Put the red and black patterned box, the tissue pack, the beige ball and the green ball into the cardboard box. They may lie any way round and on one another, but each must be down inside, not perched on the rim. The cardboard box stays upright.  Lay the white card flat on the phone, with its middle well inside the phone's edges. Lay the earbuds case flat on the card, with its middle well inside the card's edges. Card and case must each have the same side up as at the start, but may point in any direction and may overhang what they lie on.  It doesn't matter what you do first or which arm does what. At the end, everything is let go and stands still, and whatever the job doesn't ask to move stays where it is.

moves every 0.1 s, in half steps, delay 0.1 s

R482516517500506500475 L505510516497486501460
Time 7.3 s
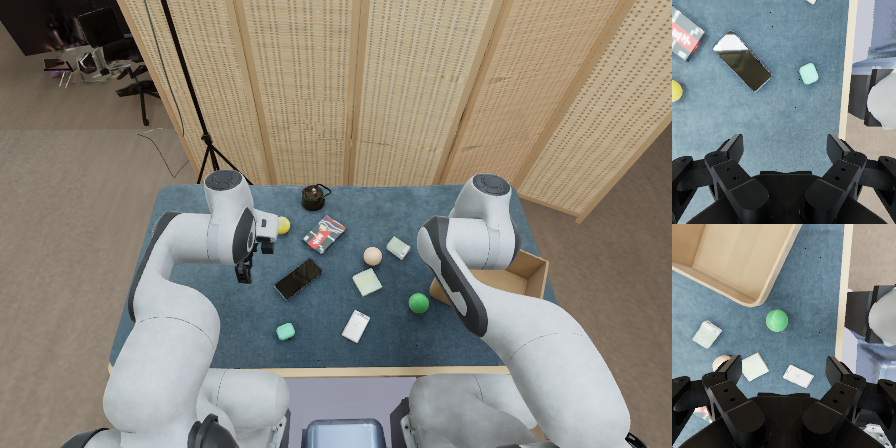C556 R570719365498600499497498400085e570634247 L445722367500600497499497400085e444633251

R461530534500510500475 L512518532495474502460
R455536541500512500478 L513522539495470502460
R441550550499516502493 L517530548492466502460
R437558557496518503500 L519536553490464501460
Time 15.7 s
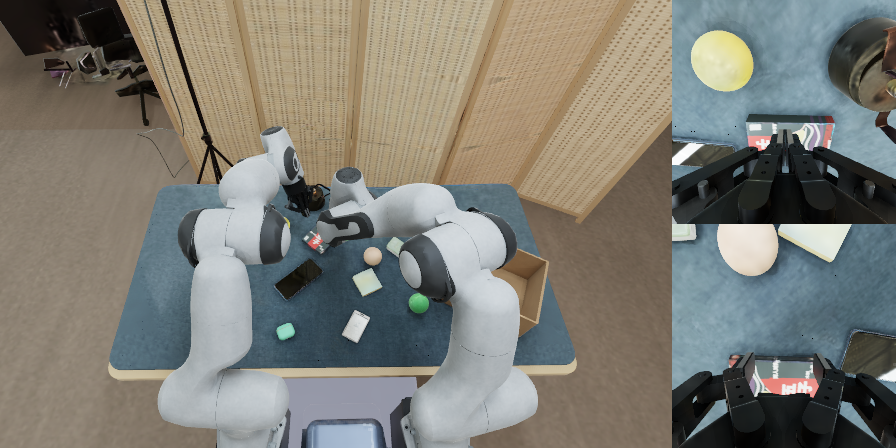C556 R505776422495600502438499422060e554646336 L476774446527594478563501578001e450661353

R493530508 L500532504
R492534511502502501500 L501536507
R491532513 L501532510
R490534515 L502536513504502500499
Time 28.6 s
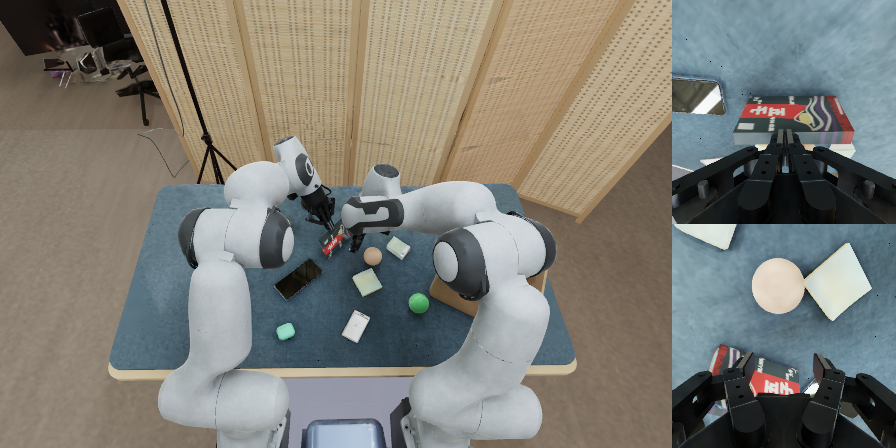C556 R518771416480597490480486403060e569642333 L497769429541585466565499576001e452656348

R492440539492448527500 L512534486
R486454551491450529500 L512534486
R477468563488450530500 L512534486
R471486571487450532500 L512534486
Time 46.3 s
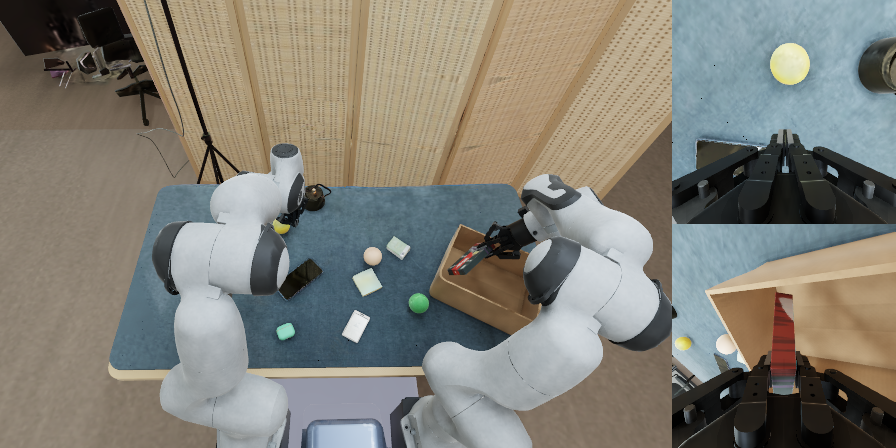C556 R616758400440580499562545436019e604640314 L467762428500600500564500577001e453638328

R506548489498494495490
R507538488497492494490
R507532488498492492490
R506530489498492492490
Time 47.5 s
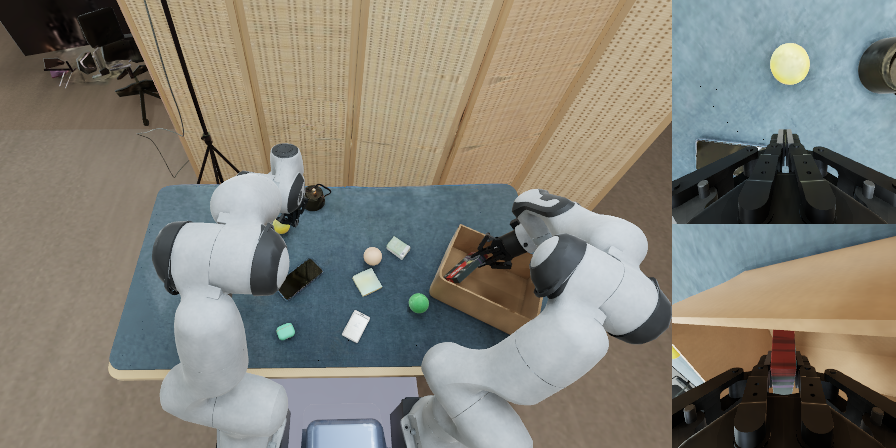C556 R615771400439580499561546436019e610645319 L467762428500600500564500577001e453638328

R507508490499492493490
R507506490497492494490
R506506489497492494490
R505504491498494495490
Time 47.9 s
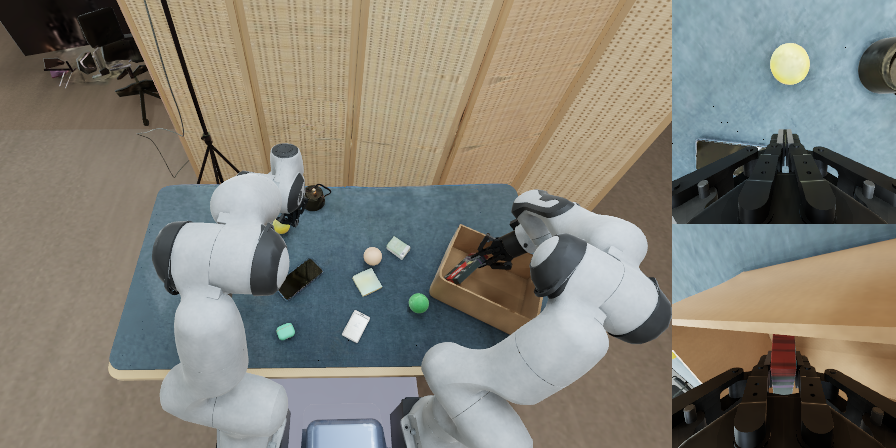C556 R616772399440580499562546436019e610645319 L467762428500600500564500577001e453638328

R503502495
hold
hold
hold
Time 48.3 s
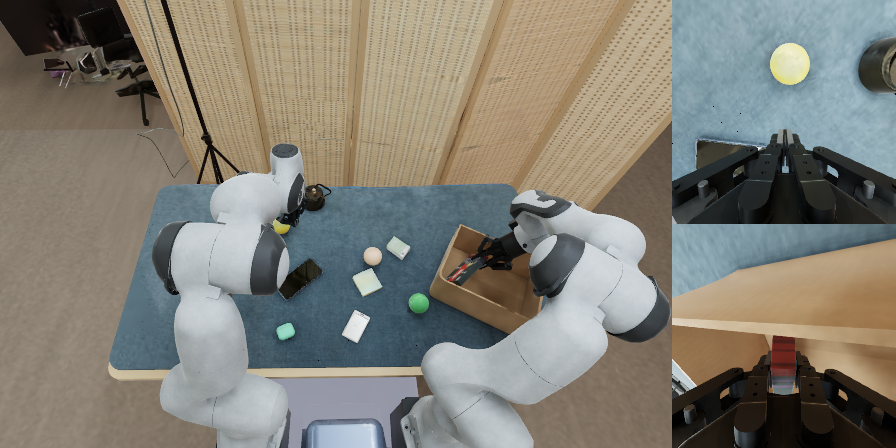C556 R616773399442581496565544437019e610645319 L467762428500600500564500577001e453638328

hold
hold
hold
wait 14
R500500500500500500540 L518504476500512500540
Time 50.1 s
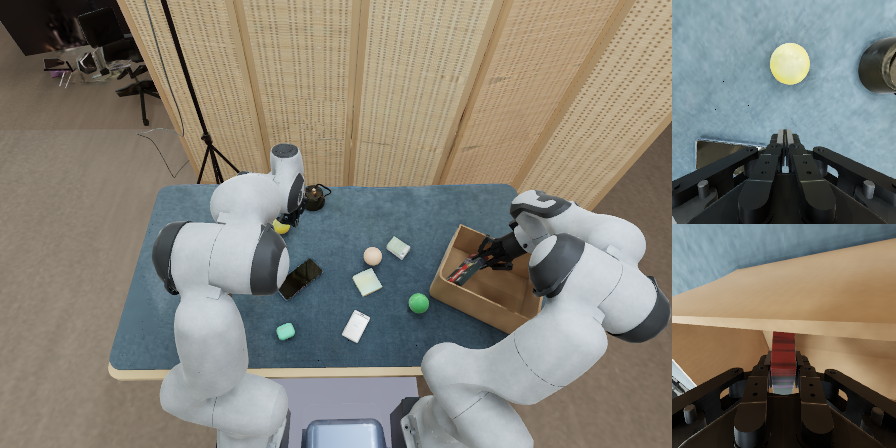C556 R616773398442581496565543438019e609645319 L467762428500600500564500577001e453638328

R500500500500500500540 L535510453500524500540
R500500500500500500540 L539512441500528500540
R497504501500500500540 L543512425502534501540
R497508501498500499540 L544506415504538502540
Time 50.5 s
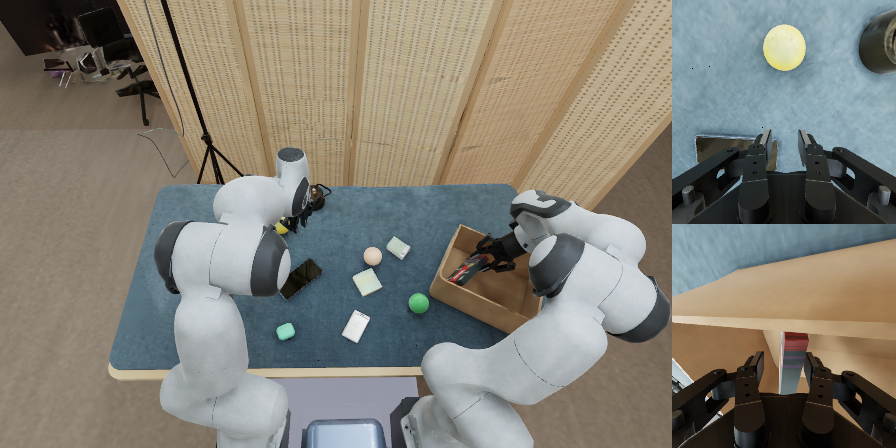C556 R616772398442582496565543438048e609645319 L473764424501600498571501571035e454637327

R496510503499500497531 L538498414506538501537
R499520502499500493519 L539494407506540501524
R503530499500500487508 L538494405508542502511
R504534497499500486500 L535494410507538504500
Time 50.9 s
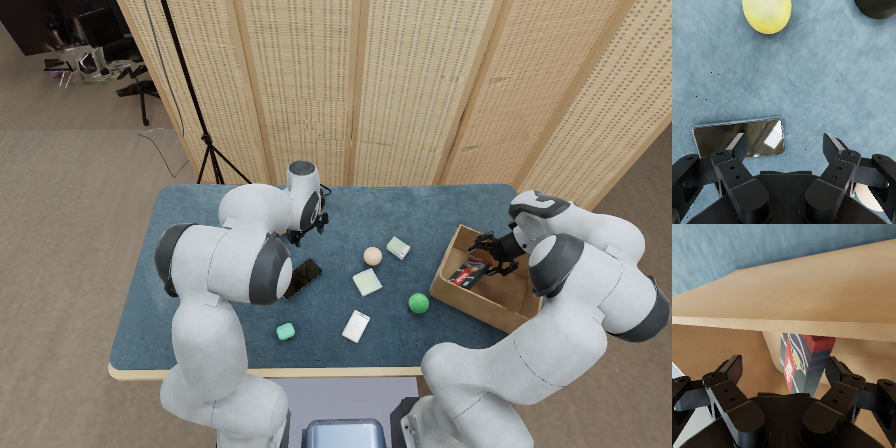C556 R616774398443582497566543438084e609645319 L481767414501600498582500557078e455636323

R506536494500500484500 L536496408507540504500
R507534490498500483500 L536498408507542504500
R507530490498500483500 L531498414507540504500
R508528489498502483500 L532500412507542504500
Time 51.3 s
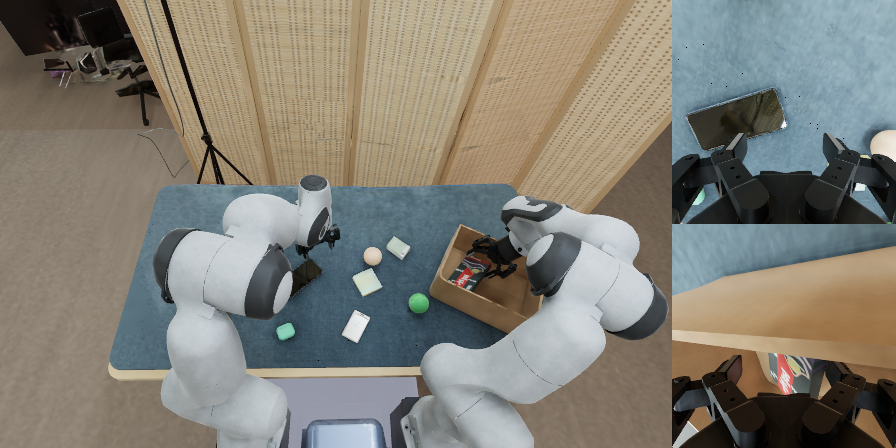C556 R617778398449586498569539439085e608645320 L489769403502600497591500541077e456633318

R509528491497502480500 L532500411507542504500
R509526491496502482500 L530498416508540502500
R507526492496504482500 L532498415508542502500
R507524492497504485500 L533498413508544502500
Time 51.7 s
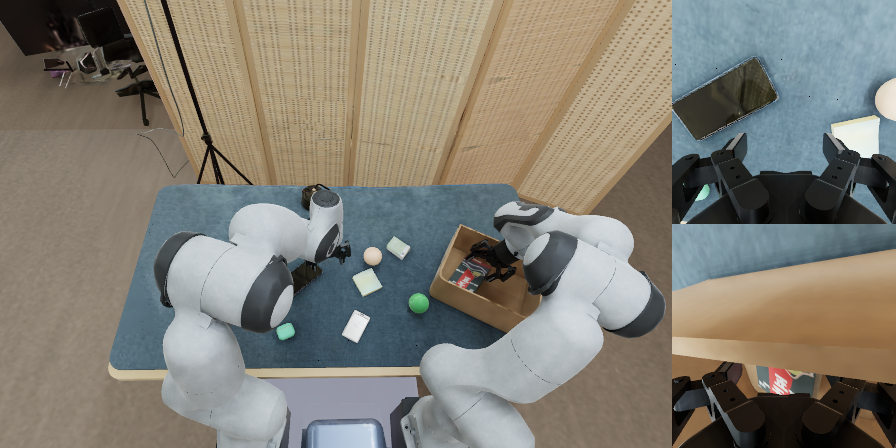C556 R618783397456590498573534440085e607645320 L496771392501600497597499523077e457632314

R507522492497504485500 L529498418508540502500
R515514485497504489500 L532498415508542502500
R523506478495504493500 L533500413508542502500
R529498475496506495500 L528500419508540502500
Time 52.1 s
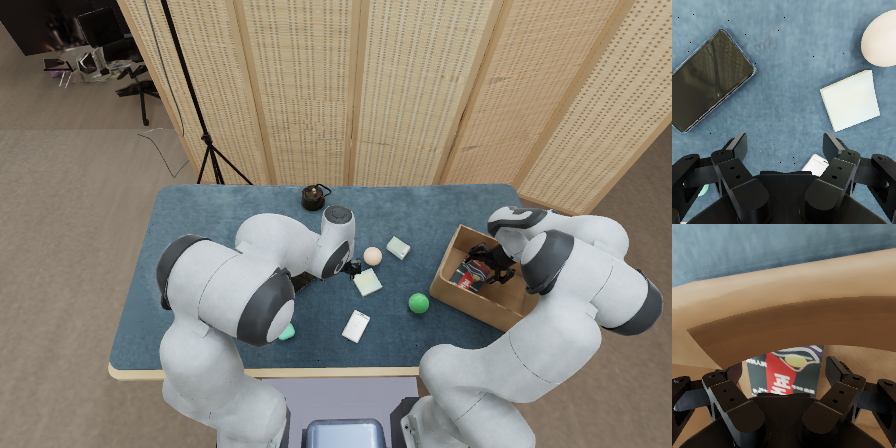C556 R619785395461592498574530440085e606644321 L504772381501600497600499504077e458631311

R524472481496504495500 L530500419508542502500
R514448487 L531502417508542502500
R505436491 L529500422509540500500
R498420495497500496500 L529504420509542500500
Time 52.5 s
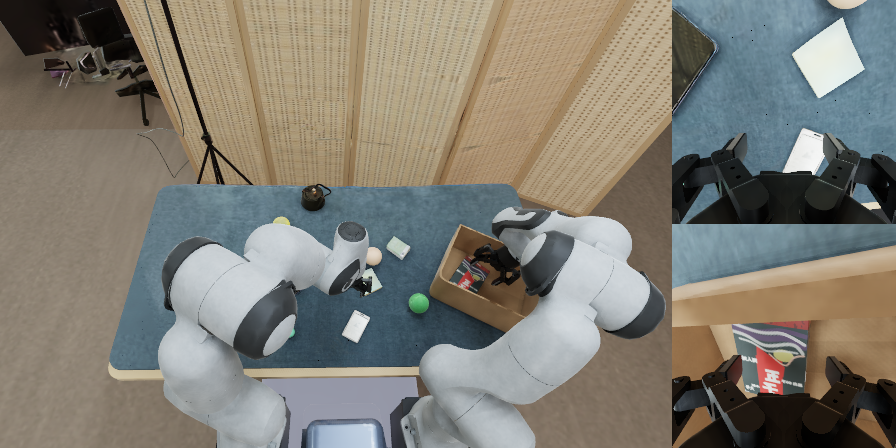C556 R623782394463593499574528439085e604642319 L511775370501600497599499485077e460630308

R493412496497500494500 L529506420509544500500
R490416497497502494500 L525504425509540500500
R483412502498500483500 L520518434508542502500
R478412506499498472500 L516532441508544502500
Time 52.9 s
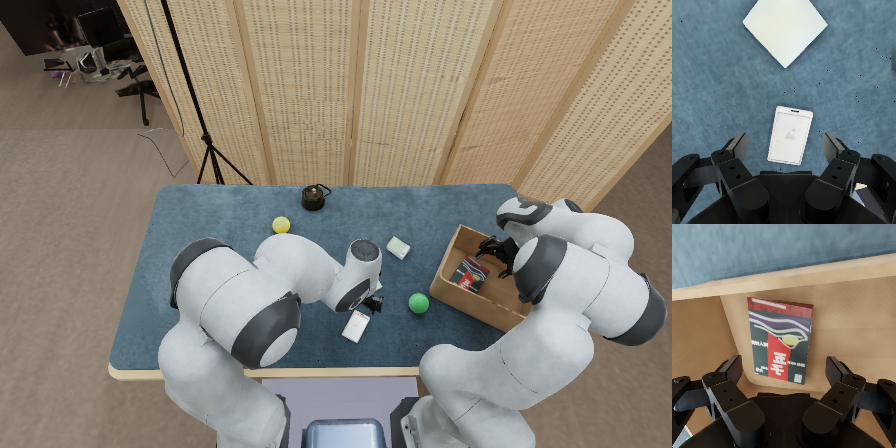C556 R624770394467594499577526441085e597637314 L519777359501600497594498467077e462630306

R478434504498498474500 L506528460509534500500
R477438505497498471500 L500524475505522498500
R480446507499498472500 L493518487504514500500
R486454508499498472500 L491512495504510500500
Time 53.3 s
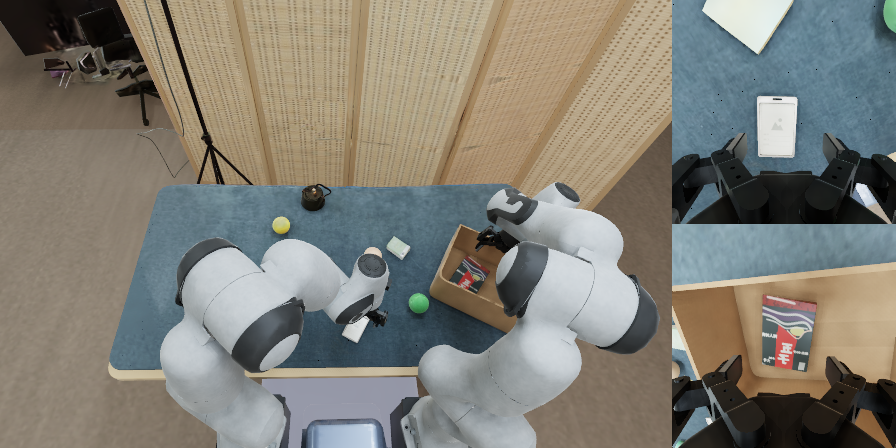C556 R621758395479598499581517444085e588632308 L521779353500600499589499455077e464630306

R490464510501500478500 L490508497504508500500
R493470510501502482500 L492508498504506500500
R495476509500502484500 L490508497
R495480509501502485500 L492506498
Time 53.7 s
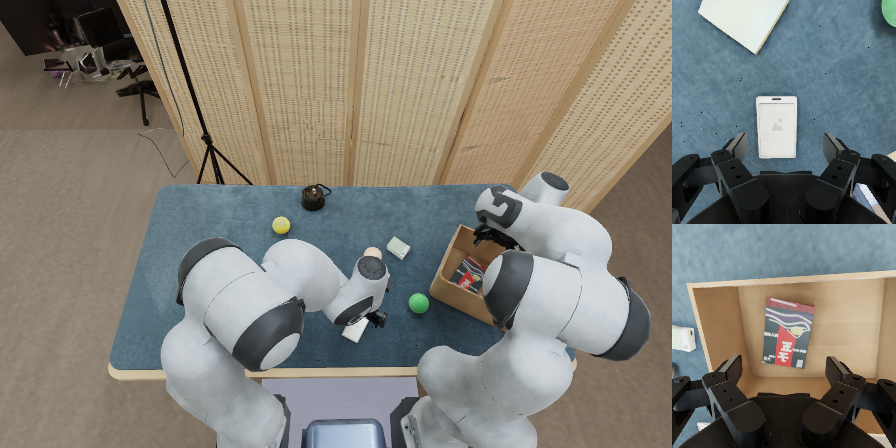C556 R619752397490599499584508447085e581629305 L521780353500600500588500452077e464630306

R495484509500502487500 L496504498
R495484509500502487500
R495484509500504487500
R494484511500504487500
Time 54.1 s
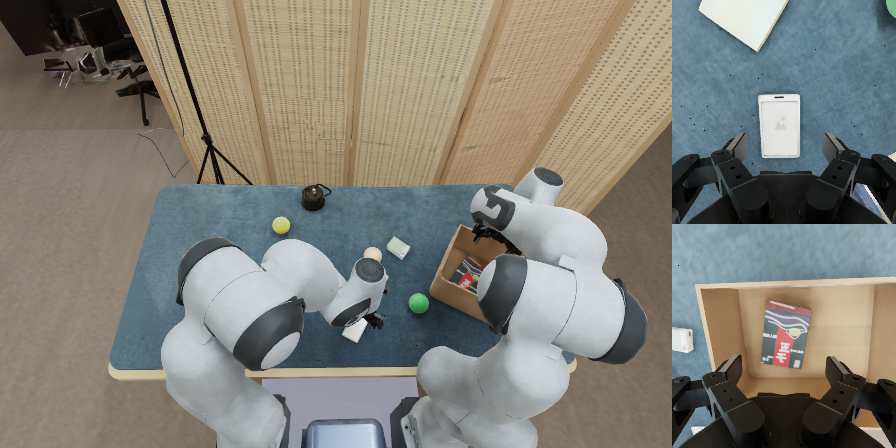C556 R618749397495600499585504448085e579628303 L520781353500600501587500451077e464631306

R495486509501504489500
R496492507501504494500
R497496505500504496500
R500500504500504496500
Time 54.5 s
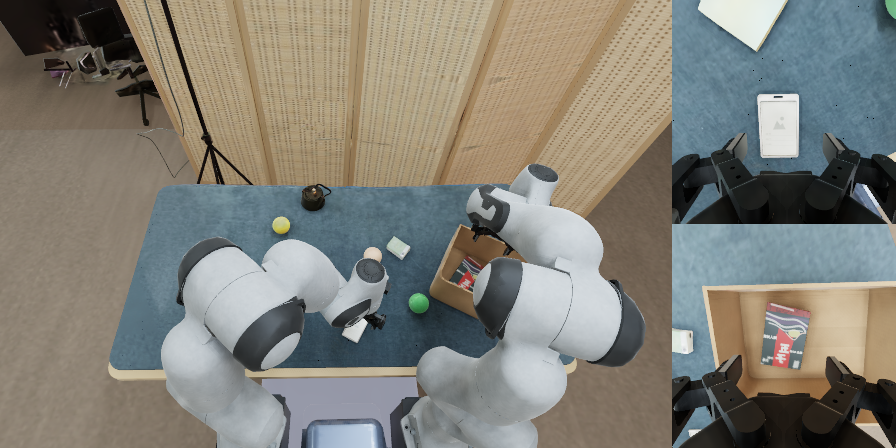C556 R618747398499600500586501449085e577628302 L520781352500600501587500451077e464631306

R500502504500506496500
R500502504499506497500
R500502504499506497500
R500502504
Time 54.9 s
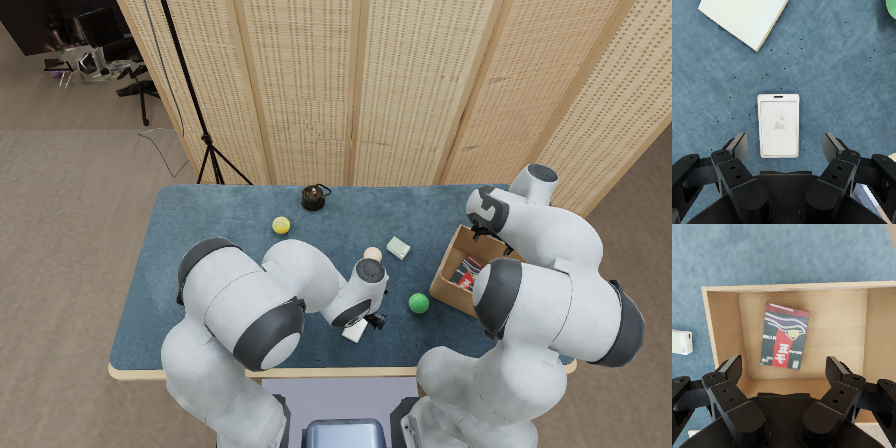C556 R618747398500600500585500448085e577628302 L520781352500600501587500451077e464631306

R500502504
R500502504
hold
hold
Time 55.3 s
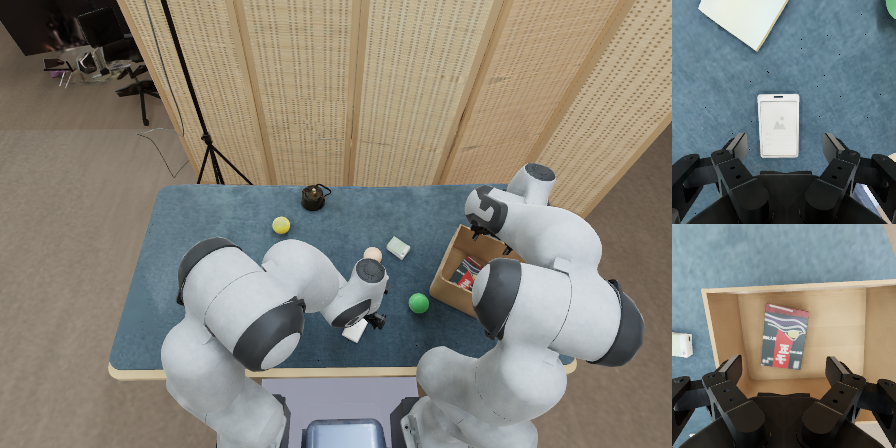C556 R618747398501600500585499447085e577628302 L520781352500600501587500451077e464631306

hold
hold
hold
hold
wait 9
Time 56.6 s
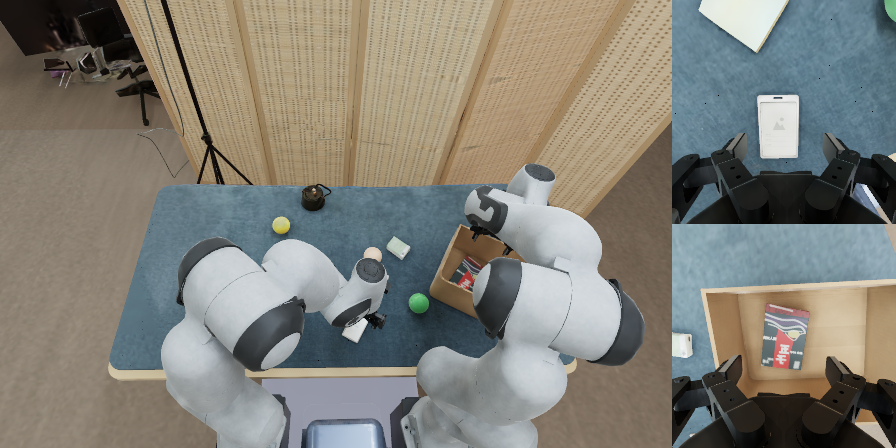C556 R617747398500600500585500447085e577628302 L520781353500600501587500451077e464631306

hold
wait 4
L493518501
L486532501
L483542502
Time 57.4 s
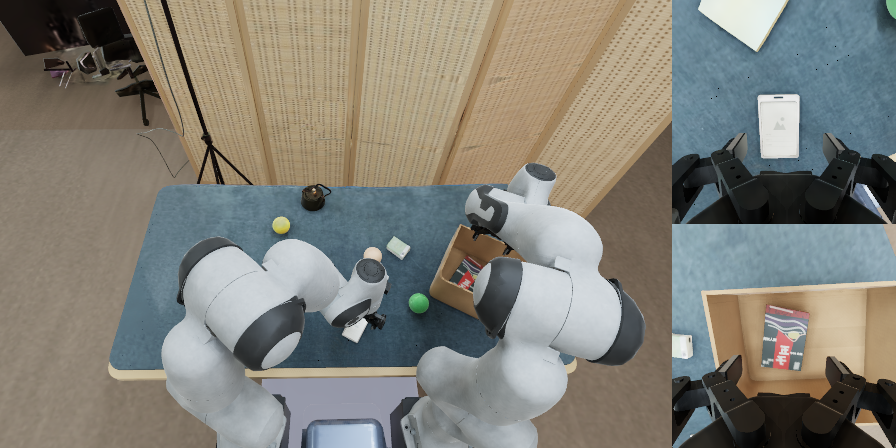C556 R618747399500600500585500447085e577628302 L520781353500600501587501451077e464631307

L488538501
L494536499
L499530497
L504524497
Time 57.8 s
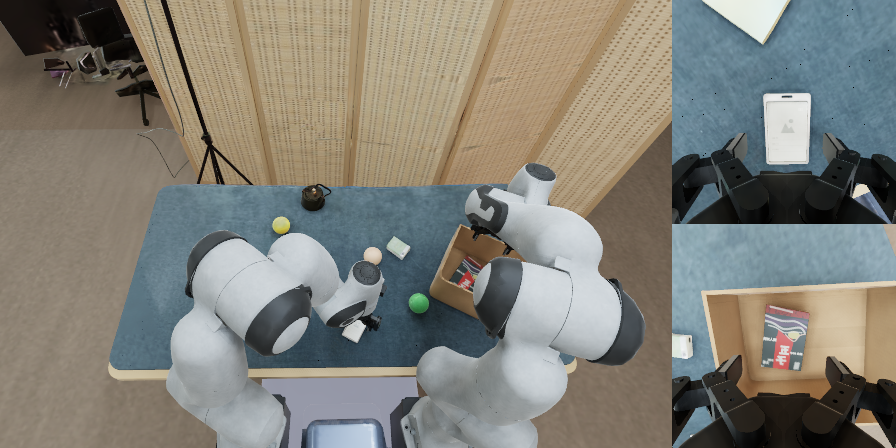C556 R618747399500600500585500447085e577628302 L517787353499600500587501451077e466633312

L507520499
L509518500502498496500
L509518500
L509520500
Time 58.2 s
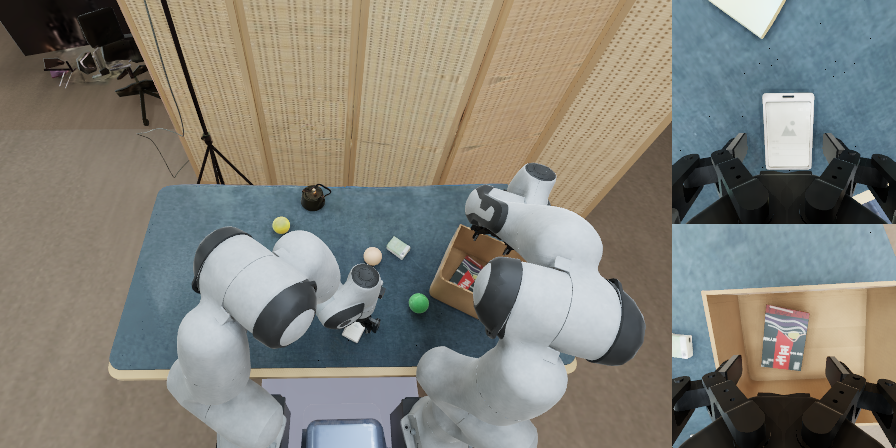C556 R618747399500600500585500447085e577628302 L517790353499600500587501451077e468634315

L507514499
L507510499
L508504502
L508500502
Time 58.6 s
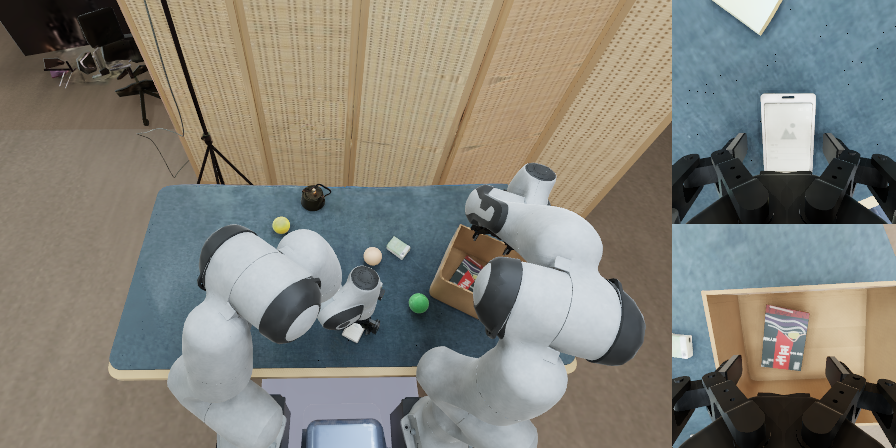C556 R618747399500600500585500447085e577628302 L517793353499600500588501452077e469636316

L508498502
L508498502
L504498500
hold
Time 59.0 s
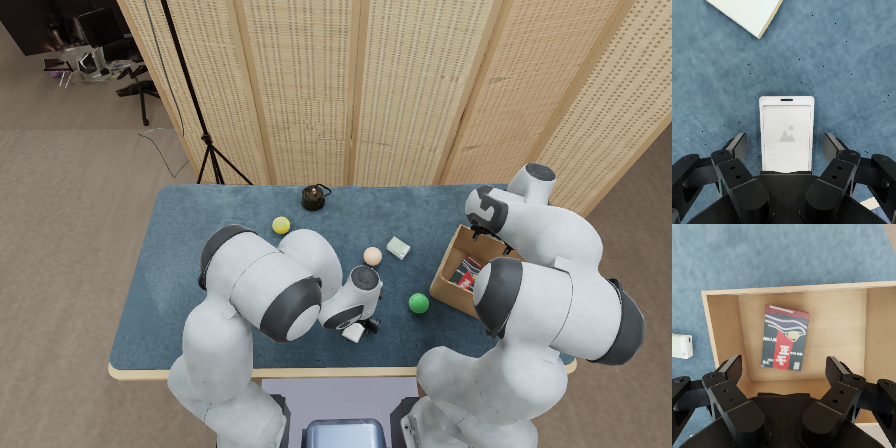C556 R618747399500600500585500447085e577628302 L518793353500600500588500452077e470636317

hold
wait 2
L499504497
L499506497
L499508497
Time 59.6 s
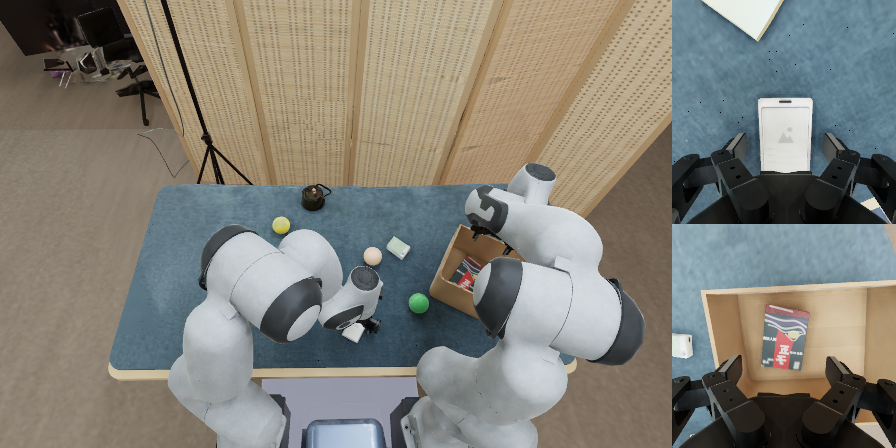C556 R618747399500600500585500447085e577628302 L518793353500600501588500452077e470636317

L499510497
L498510499
L498510499
L500510500
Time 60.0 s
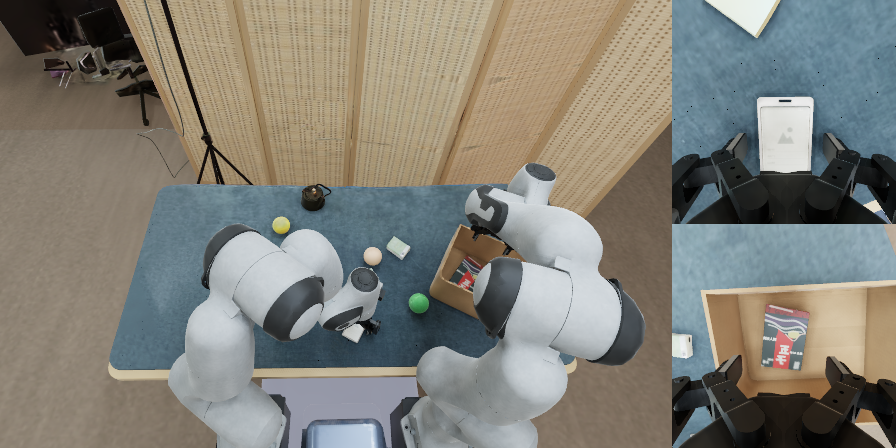C556 R618747399500600500585500447085e577628302 L518794353500600501588500452077e471637317

L500510500
L502510501
L502510501
L504512502
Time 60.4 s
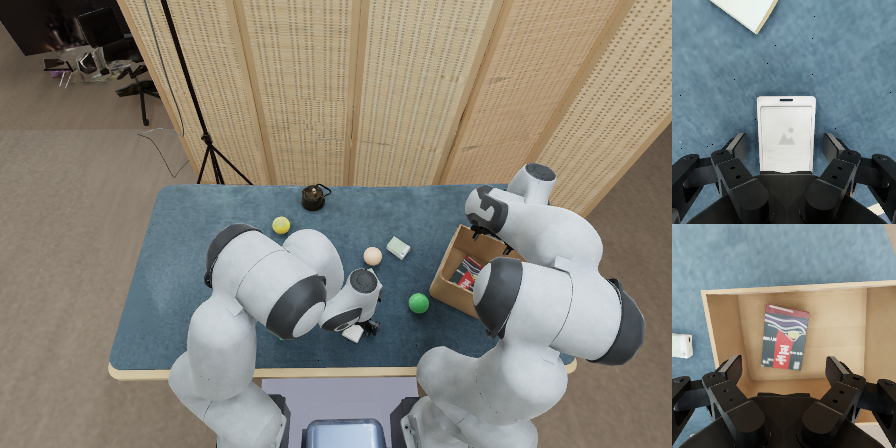C556 R618747399500600500585500447085e577628302 L518795353500600501588500452077e471637318

L500500500
hold
L500498500
L498496499
L498494499
L498492499
L496490498
L496488498
L496488495
L496486495
L496484495
L494482494
L494482494
L496478495
L496474495
L497472496
L496468498
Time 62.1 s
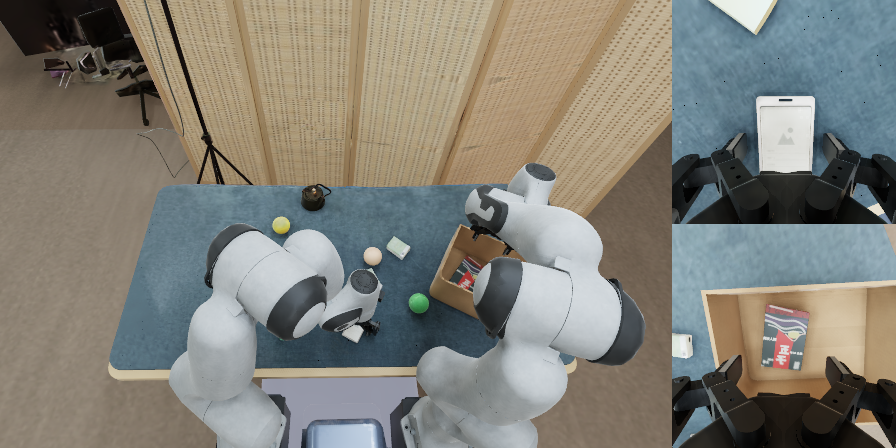C556 R618747399500600500585500447085e577628302 L518795352500600501588500452077e471637318

L494470499
L491470500
L488472501
L488474501
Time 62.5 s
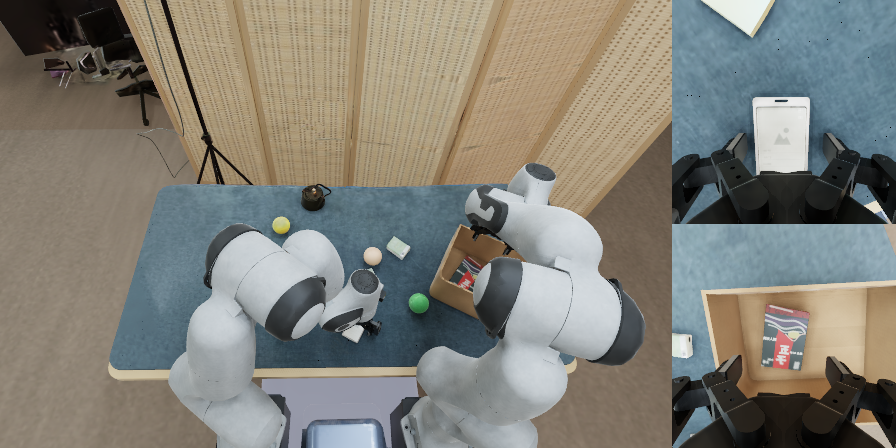C556 R618747399500600500585500447085e577628302 L519794352501600501588500452077e471637318

L488474498
L488476498
L489476499
L489482499
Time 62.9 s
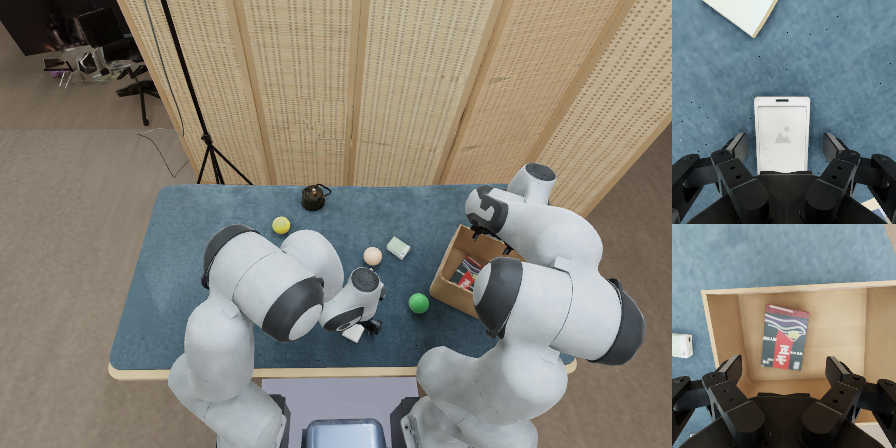C556 R618747399500600500585500447085e577628302 L519793352501600501588500452077e470636317

L490490497
L494498494
L497502496
L501506498
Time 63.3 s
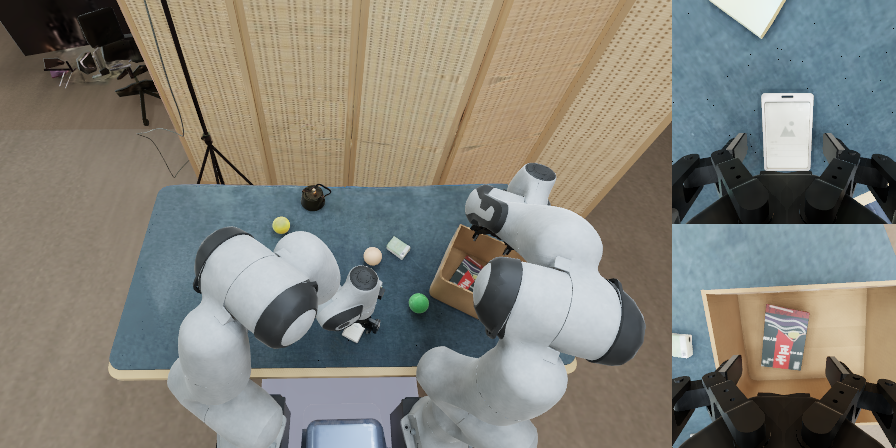C556 R618747399500600500585500447085e577628302 L517791352500600501588500452077e468634314

L504504500
L505504503
L505504503
L505504503
L505504503
L505504503
L505504503
L505504503
L505504503
L505504503
L505504503
L504504502
L504504500
L503506499
L503506499
L499496497
L495486497
